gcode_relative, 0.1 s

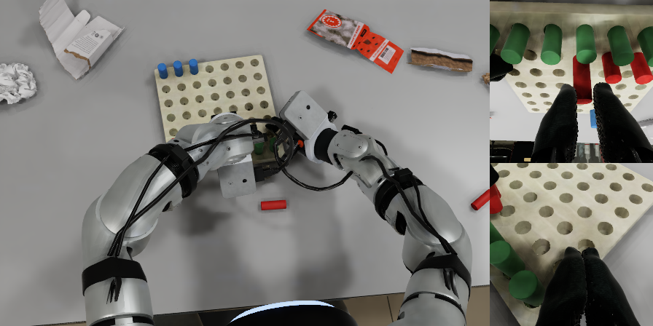R 401 -61 23, 59 64 -50, 74 -67 1, 0. L 378 19 62, 40 2 -92, -8 100 -1, 12. Camera 7 31 963, 34 -4 -94, -11 -99 0

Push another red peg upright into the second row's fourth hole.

T2 G91 G1 X0.0 Y0.0 Z0.0 A0.0 B0.0 C0.0 S0.0
